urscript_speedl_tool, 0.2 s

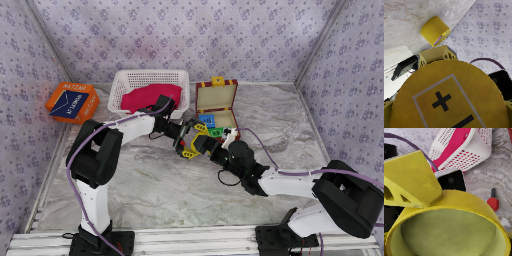R 50 694 418, -66 28 70, 52 84 16, 85. L 44 693 422, 92 29 -26, 39 -69 61, 85. Camera 848, 2 82 57, 100 -2 0

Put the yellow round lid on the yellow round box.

speedl(in_tool([0.000, 0.000, 0.000, 0.00, 0.00, 0.00]), a=5) # right
rq_move(49) # right
speedl(in_tool([0.000, 0.000, 0.000, 0.01, -0.01, 0.00]), a=5) # left
rq_move(48) # left
